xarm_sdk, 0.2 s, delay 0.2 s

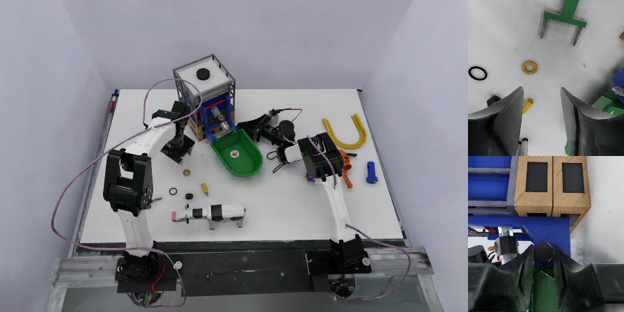R 530 -11 60, 59 81 1, 1 0 -100, 22. L 371 212 82, 20 15 -97, 82 -56 8, 44. Camera -169 60 981, 52 -3 -86, -3 -100 2
right.set_servo_cartesian([530.2, -11.5, 59.8, -89.6, -0.6, -36.2])
right.set_gripper_position(200)
left.set_servo_cartesian([371.0, 212.2, 81.9, 175.3, -13.5, 56.6])
left.set_gripper_position(405)

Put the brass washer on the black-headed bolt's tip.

right.set_servo_cartesian([531.4, -13.4, 59.6, -89.6, -0.5, -36.4])
right.set_gripper_position(0)
left.set_servo_cartesian([353.8, 211.4, 66.3, 179.4, -0.3, 57.9])
left.set_gripper_position(410)
